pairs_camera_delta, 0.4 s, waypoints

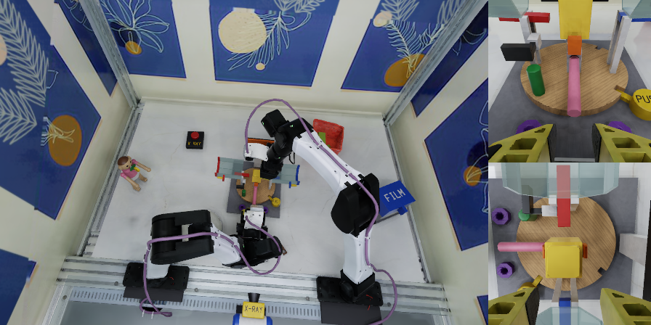R 68 22 932, -32 45 83, 11 -86 50, 42. L 33 169 943, 9 -65 76, 100 9 -4, 25. Camera 946, 2 -52 -85

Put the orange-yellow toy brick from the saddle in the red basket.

R: position x=-8 y=+2 z=-4 rotation rx=-0.9 ry=-1.4 rz=-0.1 grip=-1 | L: position x=+1 y=+2 z=+0 rotation rx=-1.0 ry=-0.4 rz=+0.1 grip=-1
